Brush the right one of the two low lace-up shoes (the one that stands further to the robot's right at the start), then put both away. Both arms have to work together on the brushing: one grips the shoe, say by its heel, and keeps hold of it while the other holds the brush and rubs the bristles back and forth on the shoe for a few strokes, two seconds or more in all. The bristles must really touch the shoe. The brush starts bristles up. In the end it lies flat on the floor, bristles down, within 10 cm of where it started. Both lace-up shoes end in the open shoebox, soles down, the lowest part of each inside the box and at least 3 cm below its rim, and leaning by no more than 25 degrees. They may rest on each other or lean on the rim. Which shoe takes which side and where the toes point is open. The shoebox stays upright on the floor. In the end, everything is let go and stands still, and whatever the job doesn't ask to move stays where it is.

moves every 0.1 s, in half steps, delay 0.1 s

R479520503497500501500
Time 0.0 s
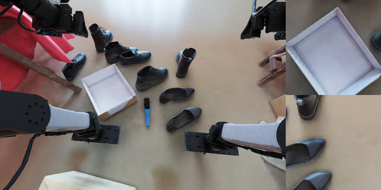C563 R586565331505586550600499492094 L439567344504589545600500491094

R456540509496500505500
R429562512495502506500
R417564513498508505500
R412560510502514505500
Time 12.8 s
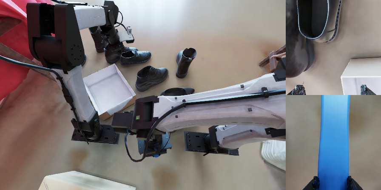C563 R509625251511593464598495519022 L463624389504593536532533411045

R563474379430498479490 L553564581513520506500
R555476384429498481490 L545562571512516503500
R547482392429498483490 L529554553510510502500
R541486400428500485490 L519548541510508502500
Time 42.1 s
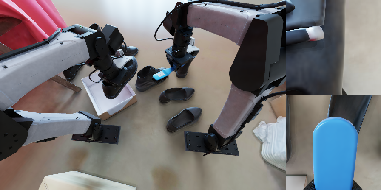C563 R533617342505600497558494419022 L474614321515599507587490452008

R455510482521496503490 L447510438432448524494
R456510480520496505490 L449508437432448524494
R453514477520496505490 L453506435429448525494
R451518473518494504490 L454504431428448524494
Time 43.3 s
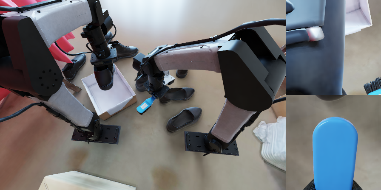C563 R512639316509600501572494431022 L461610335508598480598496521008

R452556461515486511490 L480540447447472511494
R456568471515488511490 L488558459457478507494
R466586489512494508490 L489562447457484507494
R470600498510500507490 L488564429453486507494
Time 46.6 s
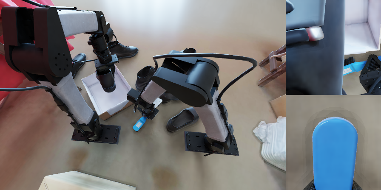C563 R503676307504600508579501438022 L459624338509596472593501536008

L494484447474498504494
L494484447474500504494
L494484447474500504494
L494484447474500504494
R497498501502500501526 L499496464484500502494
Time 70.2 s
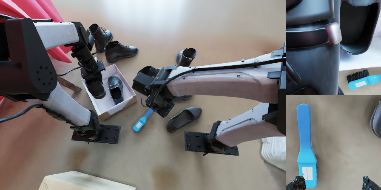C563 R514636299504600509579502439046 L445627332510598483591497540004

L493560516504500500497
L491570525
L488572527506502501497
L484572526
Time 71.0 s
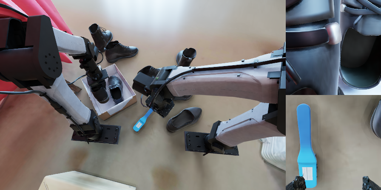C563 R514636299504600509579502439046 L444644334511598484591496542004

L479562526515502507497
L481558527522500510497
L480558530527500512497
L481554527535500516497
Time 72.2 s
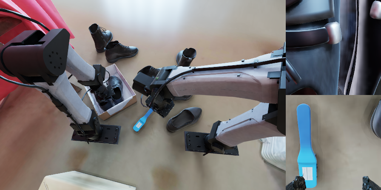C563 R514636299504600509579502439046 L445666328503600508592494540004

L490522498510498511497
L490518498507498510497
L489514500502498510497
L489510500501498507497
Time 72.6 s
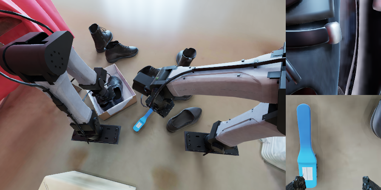C563 R514636299504600509579502439046 L445668328501599513592494539004

L489510500501498507497
L489510500501498507497
L489510500501498507497
L489508500501498507497
L489508500501500507497
L489508500501500507497
L489508500501500507497
L489508500501500507497
L489508500501500507497
L489508500501500507497
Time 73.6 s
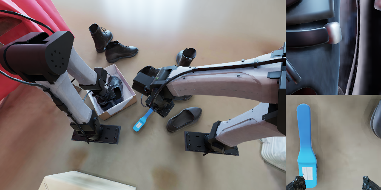C563 R514636299504600509579502439046 L445668328501599513592494540004

L491506500501500507497
L493502501
L495500502
L495500502
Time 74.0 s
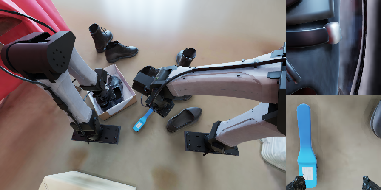C563 R514636299504600509579502439046 L444669327499599513592496540004

L494500504
L494500504
L496500505
L496500505
L496500505
L496500505
L496500505
L496500505
L496498505
L498498505
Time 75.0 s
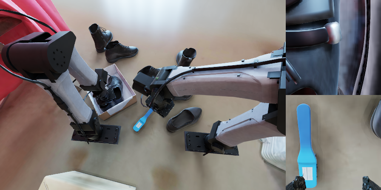C563 R514636299504600509579502439046 L444669327498599513592497540004

L498498505
L499498506
L501506503500502500497
L502512501499504497497
L497512497499502497523
L493510492497500497523
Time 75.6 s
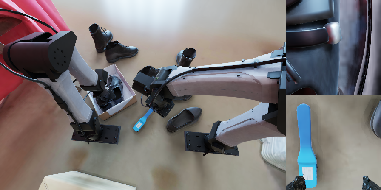C563 R514636299504600509579502439046 L444670327497599513592497539007

L494510469486500496517
L506508452478504490500
L509486427468504492500
L509466407460504491500
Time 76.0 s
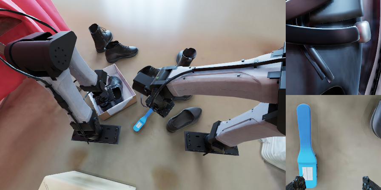C563 R514636299504600509579502439046 L442671326495599512591500541026

L507440407459504493500
L503426411463504494500
L501414421467502496500
L499404429469500497500
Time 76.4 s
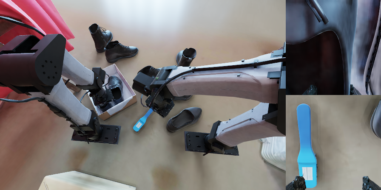C563 R514636299504600509579502439046 L443662321496600505592501540026

L498392442475500497500
L501382450481498498500
L504380458488498497500
L508380464493498497500
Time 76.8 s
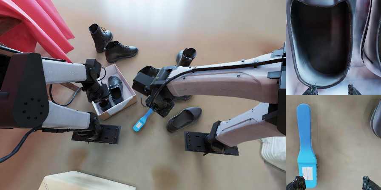C563 R514636299504600509579502439046 L442646319496600504592502539026

L511390490504500495500
L515398516517500497500
L513432510512500497500
L510460498504498495500
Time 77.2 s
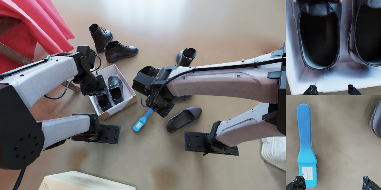C563 R514636299504600509579502439046 L443631323496599514592499539026

L505480485495498496500
L505484485495498496500
L505484489495498496500
L504482491
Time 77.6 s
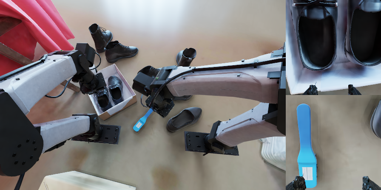C563 R514636299504600509579502439046 L443629323496599515592498539026

L504482491
L504482491
L505482494
L505482494
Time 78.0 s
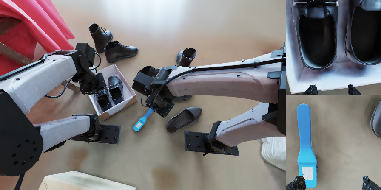C563 R514636299504600509579502439046 L443629323496599515592498539026

L505482494
L505482494
L505482494
L505486494
L504490491
L504490491
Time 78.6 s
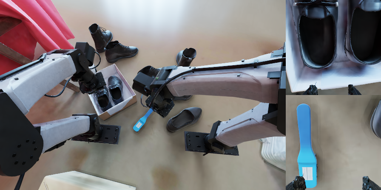C563 R514636299504600509579502439046 L443628323496599514592498539026

L505490494
L505490494
L505490494
L505490494
L505490494
L504490495
L504492495
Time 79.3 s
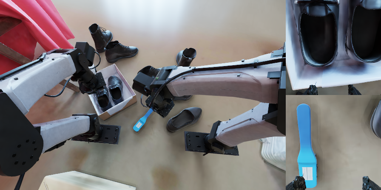C563 R514636299504600509579502439046 L443628322496599513592499539026

L505494498
L505496498
L504496500
L502496501
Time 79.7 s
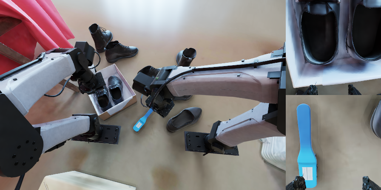C563 R514636299504600509579502439046 L443627322495599513592499539026

L504496502
L504496502
L504496502
L504496502
L504496502
L504496502
L504496502
L504496502
L504496502
L504496502
L504498500
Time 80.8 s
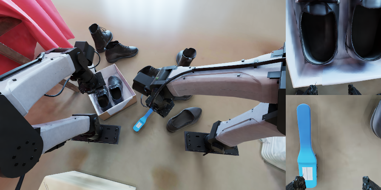C563 R514636299504600509579502439046 L443627322496599513592499539026

done
